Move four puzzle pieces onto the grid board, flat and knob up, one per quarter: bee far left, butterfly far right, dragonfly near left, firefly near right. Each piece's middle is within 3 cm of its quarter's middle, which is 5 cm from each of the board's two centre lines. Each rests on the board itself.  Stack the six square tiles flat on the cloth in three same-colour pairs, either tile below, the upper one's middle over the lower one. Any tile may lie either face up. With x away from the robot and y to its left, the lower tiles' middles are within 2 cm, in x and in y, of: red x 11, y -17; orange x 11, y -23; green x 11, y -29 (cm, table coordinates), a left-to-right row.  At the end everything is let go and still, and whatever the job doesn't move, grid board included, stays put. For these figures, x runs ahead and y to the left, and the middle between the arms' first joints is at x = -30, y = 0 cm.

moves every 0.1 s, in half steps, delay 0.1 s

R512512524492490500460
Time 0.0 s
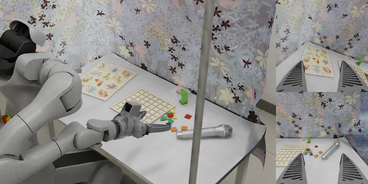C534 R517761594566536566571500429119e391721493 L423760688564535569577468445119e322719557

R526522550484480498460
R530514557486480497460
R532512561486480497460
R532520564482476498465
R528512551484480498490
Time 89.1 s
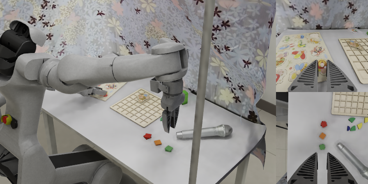C534 R530774595500600501565500576031e519662518 L457798699560557556568499427028e328751622

L500500500501500499477
L499500501500500500491
hold
hold
hold
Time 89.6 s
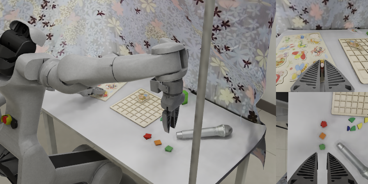C534 R530774595500600501565500576031e519662518 L457798699561557556568499427010e328751622

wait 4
L501476499
L506450497
L531450489501504501490
L555466480501508499490
L561474480501508499490
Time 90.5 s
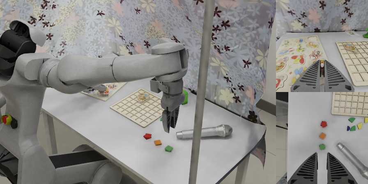C534 R530774595500600501565500576031e519662518 L461791697562557554566499425010e332753623

L560486481500506500490
L567494477500506500490
L567496477501506499490
L565496481503504500490
L567496482503504500490
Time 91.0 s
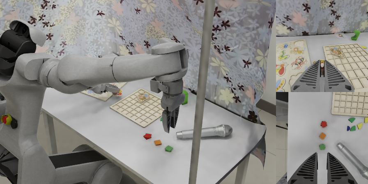C534 R530774595500600501565500576031e519662518 L477789689566557550561499421010e344757628

L565494484501506499490e551504529
L565494484501506499490e549502530
L570494480501506499490
L570492480501506499490
L568492481501506499490
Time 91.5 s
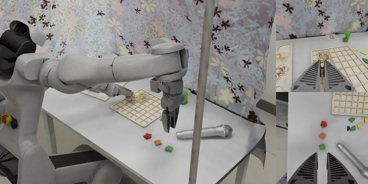C534 R530774595500600501565500576031e519662518 L493790682568557545556499417010e357758633

L570492483501504499490
L567492482501504499490
L568492481501506499490e555492522
L570494483501506499490e553490523
L565496481501504499490
